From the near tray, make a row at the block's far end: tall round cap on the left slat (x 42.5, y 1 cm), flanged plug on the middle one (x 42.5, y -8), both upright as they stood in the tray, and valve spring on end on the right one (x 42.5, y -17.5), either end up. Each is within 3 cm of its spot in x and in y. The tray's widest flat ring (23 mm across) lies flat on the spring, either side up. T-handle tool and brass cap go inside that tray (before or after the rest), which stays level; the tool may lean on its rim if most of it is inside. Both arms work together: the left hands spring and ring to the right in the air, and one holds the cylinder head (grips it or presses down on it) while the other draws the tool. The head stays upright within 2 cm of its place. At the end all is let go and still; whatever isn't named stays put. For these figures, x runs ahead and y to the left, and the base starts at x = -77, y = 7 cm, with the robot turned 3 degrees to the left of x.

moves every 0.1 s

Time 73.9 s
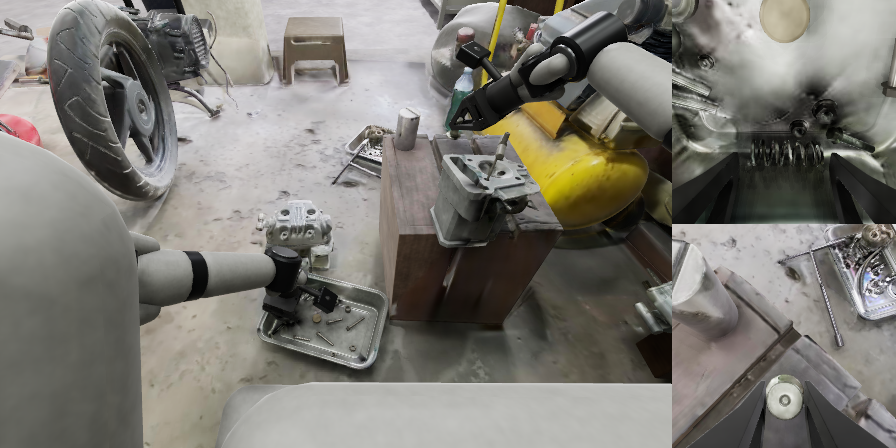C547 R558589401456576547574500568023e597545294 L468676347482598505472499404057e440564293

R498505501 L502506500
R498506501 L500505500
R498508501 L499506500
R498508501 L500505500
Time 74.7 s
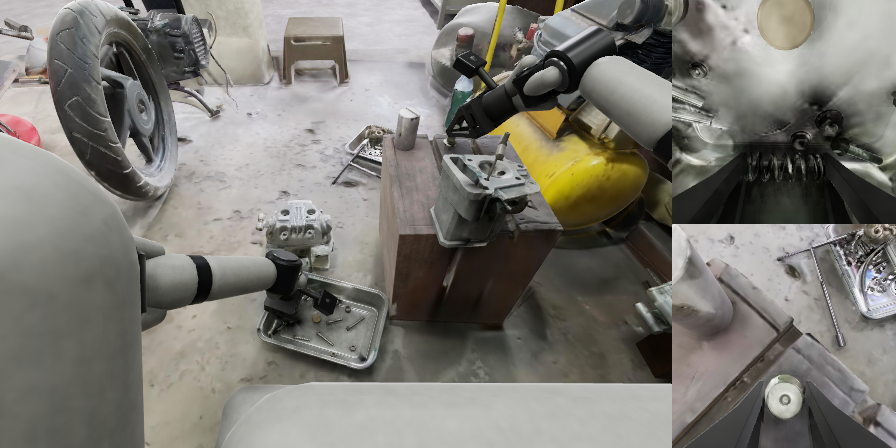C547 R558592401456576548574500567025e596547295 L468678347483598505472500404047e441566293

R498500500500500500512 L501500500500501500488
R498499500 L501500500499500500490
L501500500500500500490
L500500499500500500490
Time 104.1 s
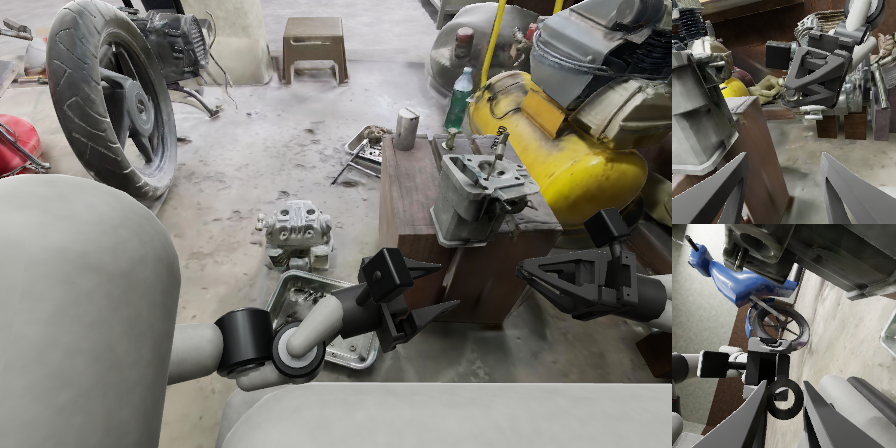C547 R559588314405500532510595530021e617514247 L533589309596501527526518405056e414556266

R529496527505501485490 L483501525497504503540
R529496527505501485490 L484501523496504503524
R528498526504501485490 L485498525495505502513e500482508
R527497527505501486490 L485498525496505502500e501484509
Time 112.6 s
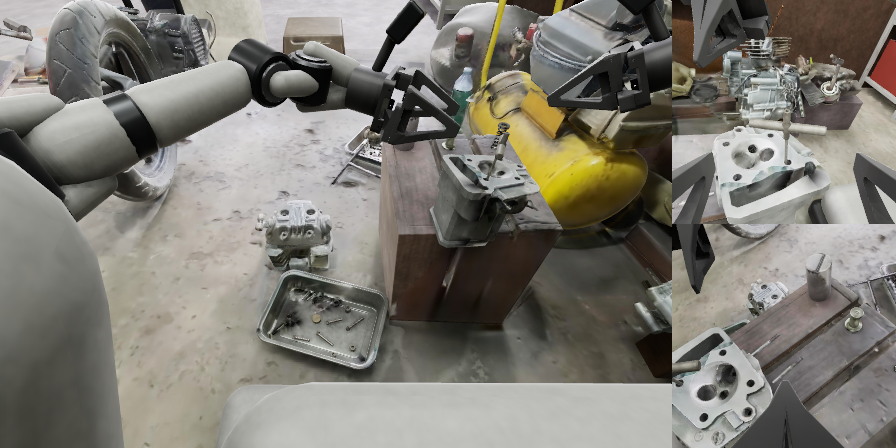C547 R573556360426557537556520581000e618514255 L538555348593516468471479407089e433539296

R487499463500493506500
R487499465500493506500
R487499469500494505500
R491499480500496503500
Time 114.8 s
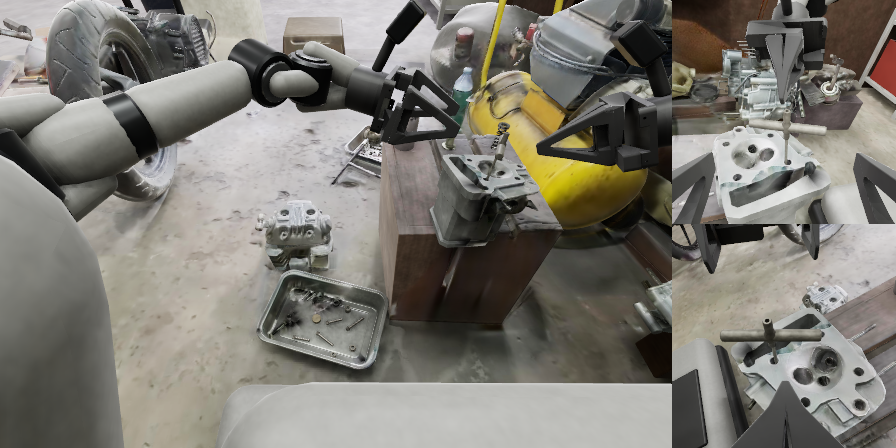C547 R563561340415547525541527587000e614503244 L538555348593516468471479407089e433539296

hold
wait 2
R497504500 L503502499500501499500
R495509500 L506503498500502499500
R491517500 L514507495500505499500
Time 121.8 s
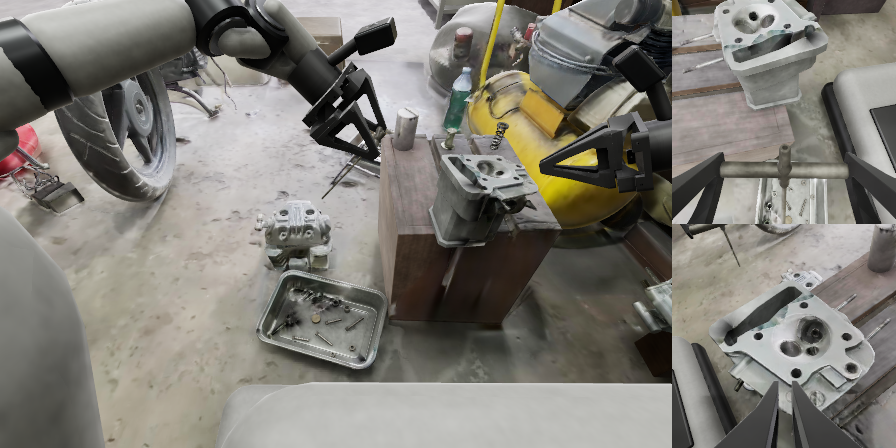C547 R567566338424553537555522581018e612501239 L514567348570567476476490403075e425524288

R530475510506506495540 L487529488505502509490
R524480507504505496521 L491517495504500505490
R516484506504503498508 L492517495504500505490
R513485506503502499500 L491523493506501507490
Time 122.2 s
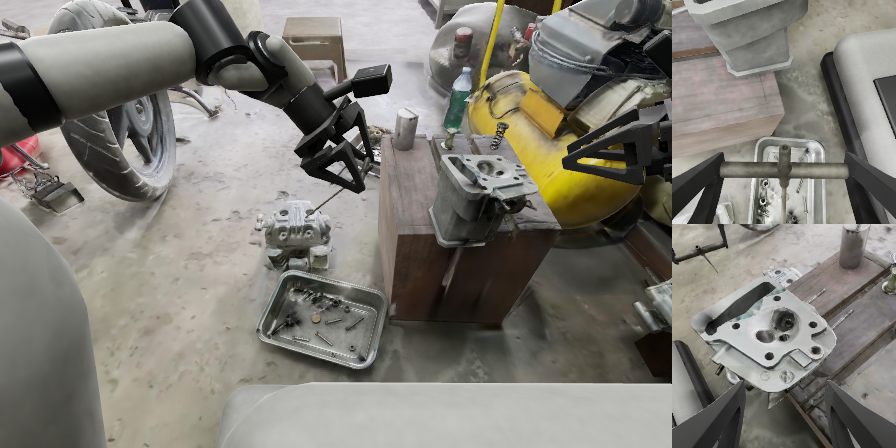C547 R573564339428556542559517578049e611499237 L509577344562575478475492403075e423524285

R514486505503502499500 L489529489505502509490
R511485505503502499500 L493517494504501505490e495506495
R507487504503501499500 L493517495504501505490e495506495
R505487504503500500500 L491523493505501507490
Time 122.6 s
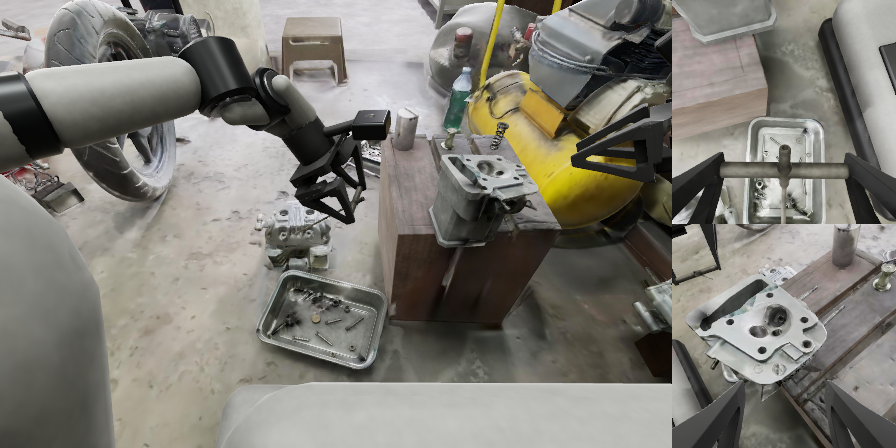C547 R576563339429556543561517578049e610498236 L506588340554582480472494404075e422526283

R504488504503500500500 L487530491505500509490
R505489504 L492519494504500506490
R505489505503501500500 L492518495504500505490
R505489505503501500500 L490524493505501507490
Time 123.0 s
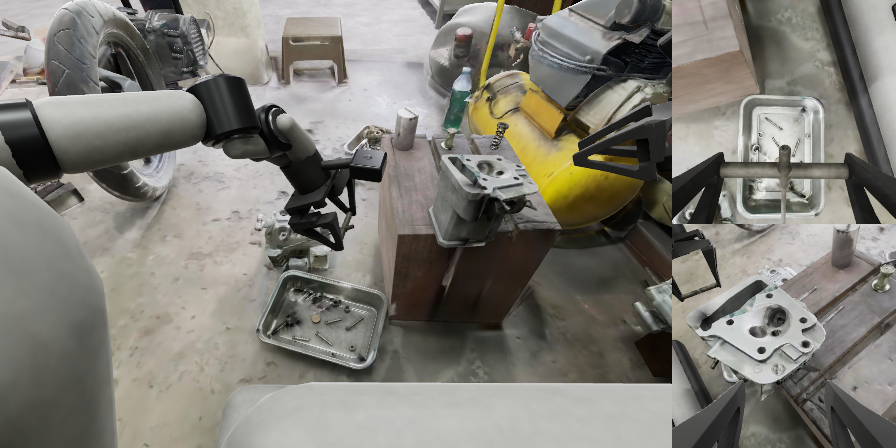C547 R576562340429556543561516578049e610498236 L502599336545587483471496404075e421527282

R503490503 L488531490505501509490
R501494502 L493519495504500506490
R500497501 L495518498504500505490
L494525498505500506490
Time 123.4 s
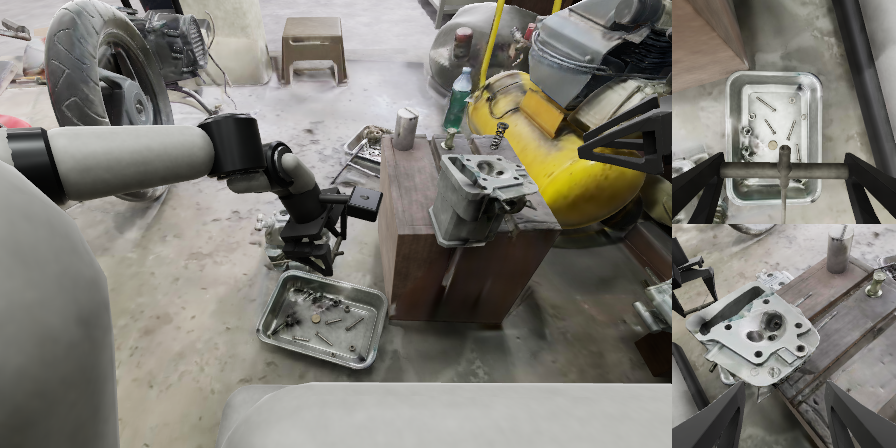C547 R577560340430556544561515578049e610498235 L498610333536592487471498404075e421529281

L493532496504500507490
L499520498502501504490
L501519503503500503490
L499527506504499505490
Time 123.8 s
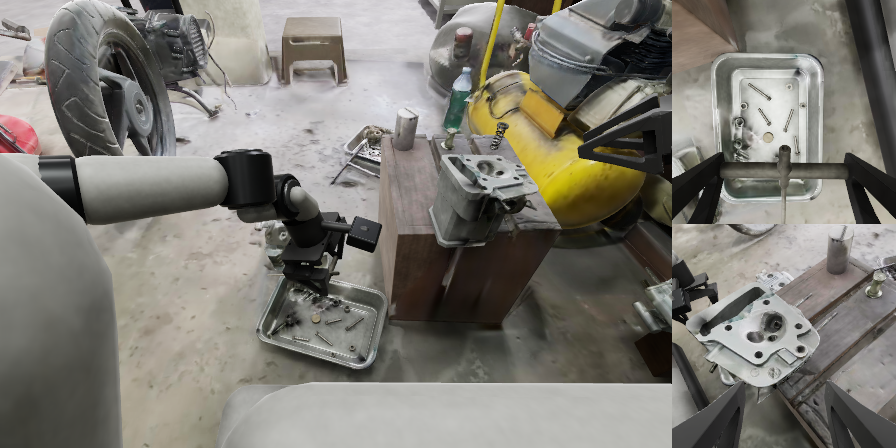C547 R577560340430555545561515578049e610498235 L497619331530595489470498405075e422532283

L499533503503500506490
L502523501501500503490
L502517506502499502490e504516505
L501516508503499502490e504516504
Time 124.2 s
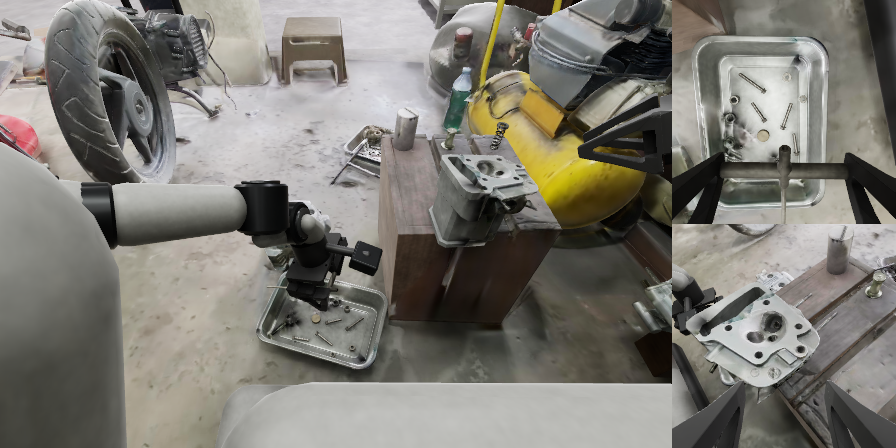C547 R577560340430555545561515578049e610498235 L496631330523597490469498405075e424539286

L501517505502499502490
L502512506
L502508507502499502490
L501507506
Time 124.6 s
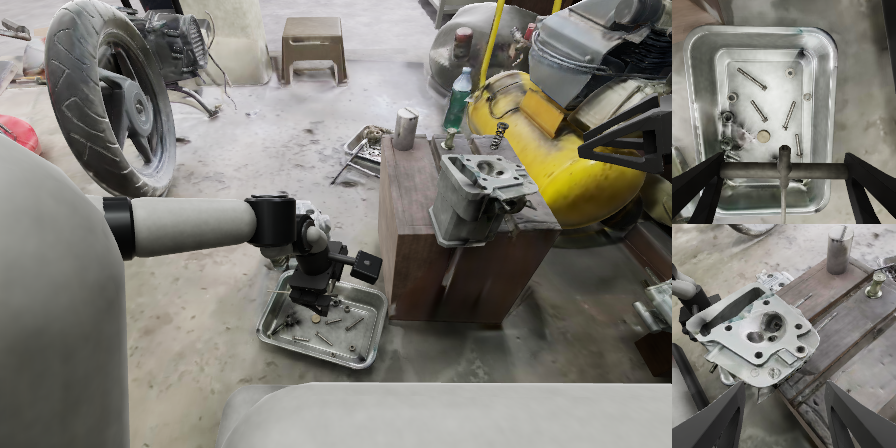C547 R577560340430555545561515578049e610498235 L496637331521597491470498405075e425543287

L502503505
L501502506
L501503506502500501490
L501505506
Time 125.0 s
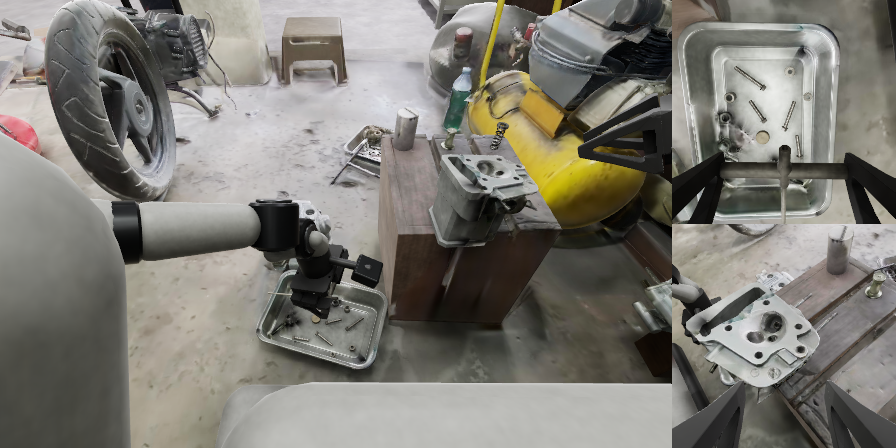C547 R577560340430555545561515578049e610498235 L496639331520598491470498405075e426544288

L502505505
L501503506
L501500505
L501498505
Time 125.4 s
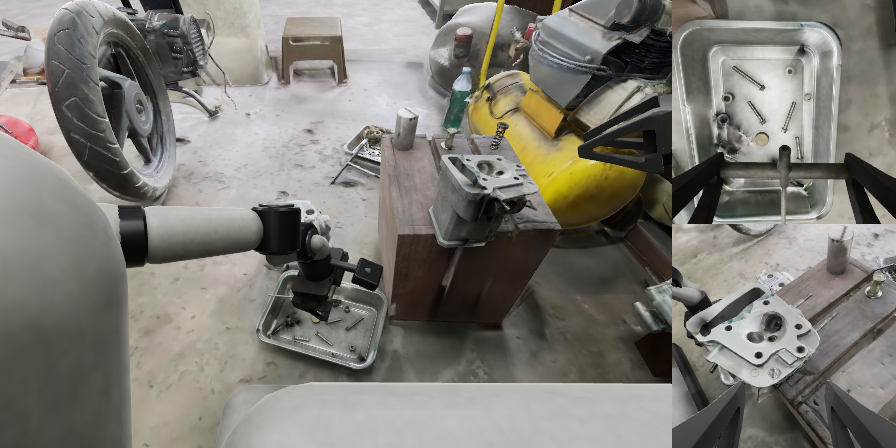C547 R577560340430555545561515578049e610498235 L496641331519598491470498405075e427545288

L501498506
L501498505
L501498505
L501498504
L501498503
L501499502
L500499502
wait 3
L500504502502500502490
L501509502502500504490
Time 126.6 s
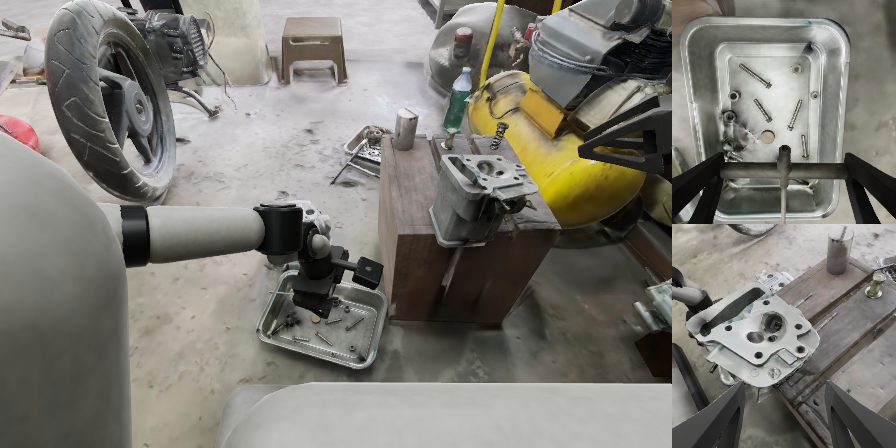C547 R577560340430555545561515578049e610498235 L496641333518598494470500405075e428546289

L505521500502500509490
L508531497502500512490
L512536496502500512490
L512536498503501512490
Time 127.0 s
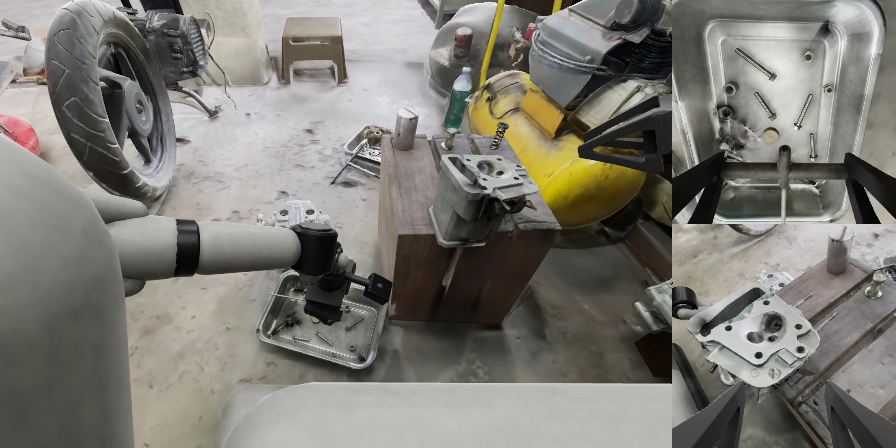C547 R577560340430555545561515578049e610498235 L497653334501600499471500404075e437554294

L509530498503501510490
L509530496502501507490
L507534498501500506490
L504531496500500505490
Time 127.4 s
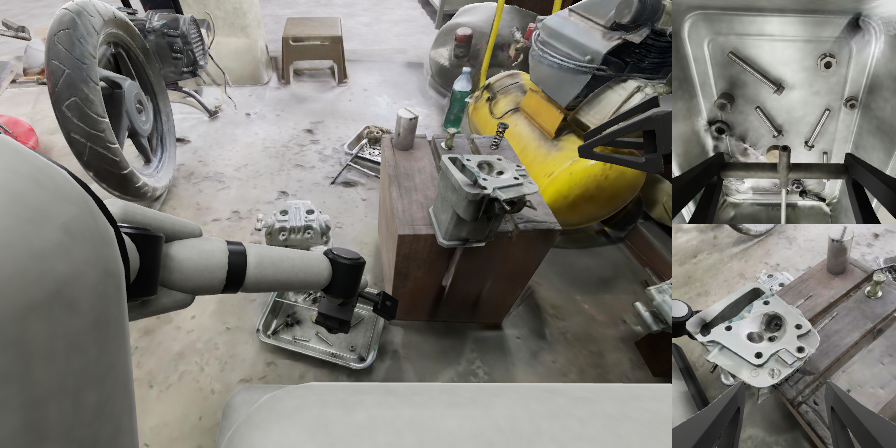C547 R577560340430555545561515578049e610498235 L499665335491600503472500404075e446562296

L505530493
L503530496
L501525497
L503517496
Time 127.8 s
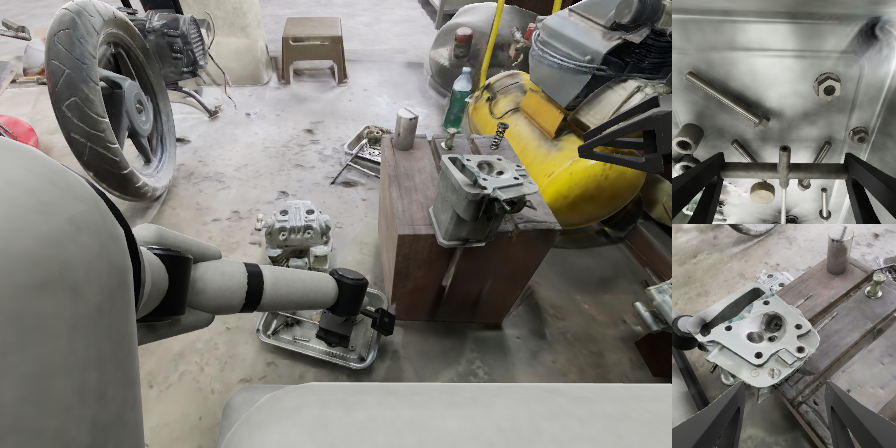C547 R577560340430555545561515578049e610498235 L498676333488599502471499404075e450569296

L505508498
L504504500
L502502500
L502501500
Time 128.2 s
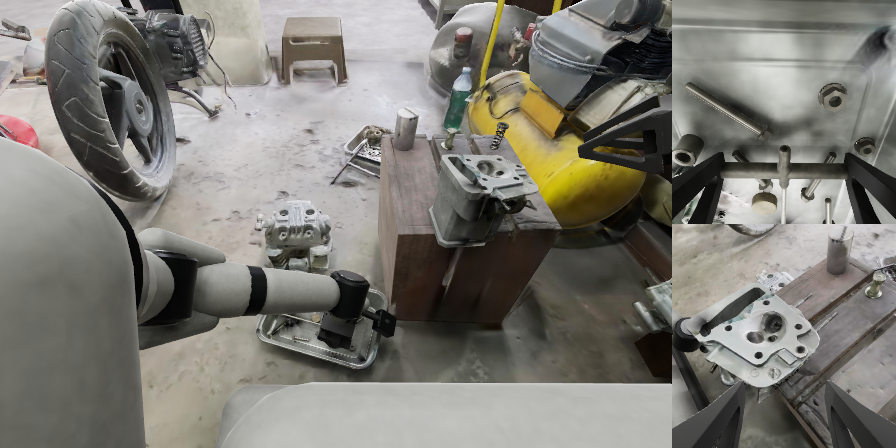C547 R577560340430555545561515578049e610498235 L499677333489599502471499404075e451570295

L503500499500500500514
L502500499500500500512
L502501499500500500510
hold
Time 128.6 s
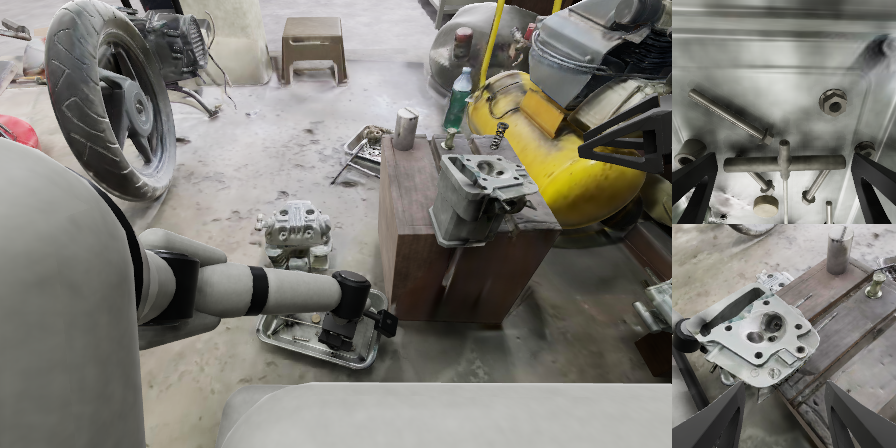C547 R577560340430555545561515578049e610498235 L500677333489599503471499404086e452570295

hold
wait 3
L499496500
L499492500
L499482499
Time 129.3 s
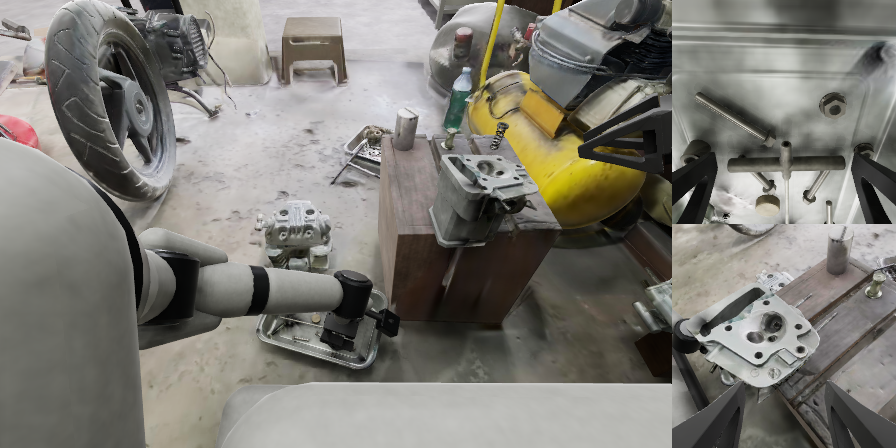C547 R577560340430555545561515578049e610498235 L501675334490599504471500404086e451569296

L499474500
L493467496
L490462493
L484458491
